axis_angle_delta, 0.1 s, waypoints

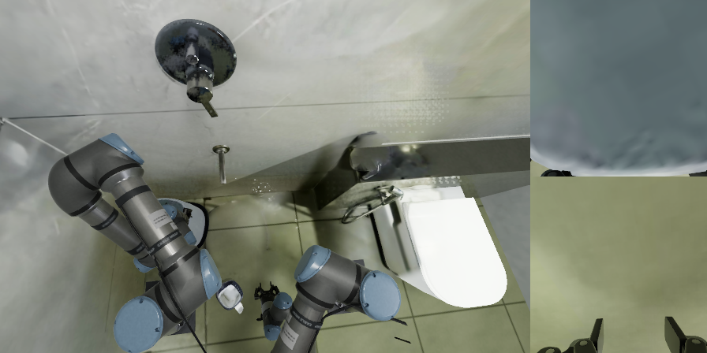R -27 -47 46, 54 0 -84, 0 100 0, 56. L 313 342 268, -1 -1 -100, 96 -28 0, 87. Camera 121 26 1457, 34 -9 -94, -9 -99 6

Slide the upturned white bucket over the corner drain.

right position: 0.0 0.0 0.0; rotation: -0.35 -0.94 0.03 0.2; gripper: 5.6
left position: 0.2 0.2 0.6; rotation: 0.80 -0.59 0.09 0.3; gripper: 8.7
